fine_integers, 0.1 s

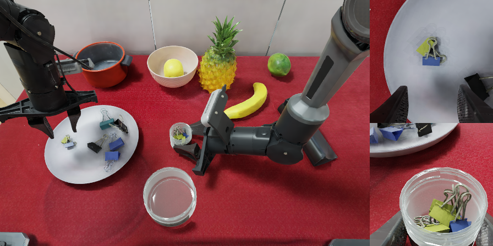R 266 -8 26, 30 85 -44, 94 -34 -1, 51. L 253 254 84, -10 16 -98, 47 -86 -19, 38. Camera -2 -22 458, 59 2 -81, 2 -100 -1
26581,-788,2574,-18350,-12839,-11399,5080,25286,25387,8384,-28659,-7393,899,3762

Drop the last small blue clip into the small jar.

26573,-785,2576,-18349,-12841,-11398,4686,25107,25519,8397,-28591,-7407,981,3770
